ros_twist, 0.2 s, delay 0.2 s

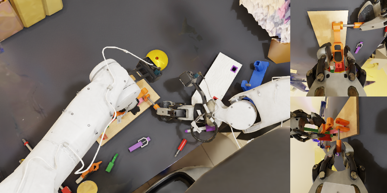R 361 -114 47, 63 69 -36, 5 -50 -87, 15. L 426 -46 88, 2 -13 -99, -99 -10 -1, 37. Camera 208 46 1001, 22 -15 -96, -56 -83 0

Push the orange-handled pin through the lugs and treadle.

right_twist: {linear: {x: -0.019, y: -0.001, z: -0.001}, angular: {x: 0.00, y: 0.00, z: 0.00}}
right_gripper: {position: 0.000}
left_twist: {linear: {x: 0.000, y: 0.000, z: 0.000}, angular: {x: 0.00, y: 0.00, z: 0.00}}
left_gripper: {position: 0.000}
